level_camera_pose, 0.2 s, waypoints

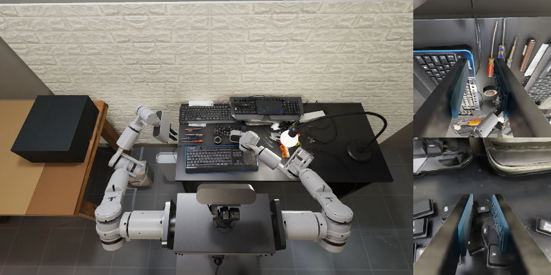R 221 1268 771, 12 64 76, 99 0 -15, 18. L -210 1145 653, 38 92 6, 2 -8 100, 26. Camera 1283, -2 87 49, 100 2 0
R555817443512564576599500485018 L447786413538592506502492600026

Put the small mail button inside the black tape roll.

R555817443512565575599500485006 L447786413538592506502492600025
